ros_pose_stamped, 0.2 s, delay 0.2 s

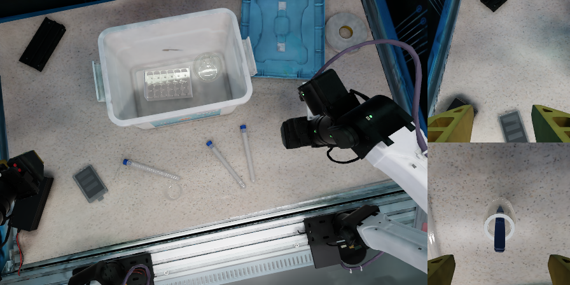R 246 -227 128, 14 0 -99, -5 -100 0, 71. L 290 374 232, 67 9 -74, 14 -99 0, 44. Camera 172 13 761, 15 -3 -99, -20 -98 0
right_pose: {position: {x: 0.2464, y: -0.2266, z: 0.1283}, orientation: {x: 0.997, y: -0.024, z: 0.070, w: 0.000}}
right_gripper: {position: 0.0713}
left_pose: {position: {x: 0.2904, y: 0.3740, z: 0.2319}, orientation: {x: -0.931, y: -0.064, z: -0.359, w: 0.024}}
left_gripper: {position: 0.0439}

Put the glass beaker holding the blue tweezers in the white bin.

right_pose: {position: {x: 0.2507, y: -0.2259, z: 0.0943}, orientation: {x: 0.997, y: -0.024, z: 0.068, w: -0.001}}
right_gripper: {position: 0.0724}
left_pose: {position: {x: 0.2903, y: 0.3739, z: 0.2319}, orientation: {x: -0.931, y: -0.064, z: -0.360, w: 0.023}}
left_gripper: {position: 0.0444}
